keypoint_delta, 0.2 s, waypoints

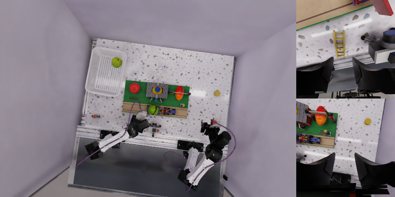R 377 1193 -116, -3 66 75, 100 1 2, 56. L -89 1350 -154, 10 98 16, 93 -3 -36, 56. Camera 1429, -1 100 4, 100 1 0

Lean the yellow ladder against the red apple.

R500500500505500500496499500 L494513498483504499491498495
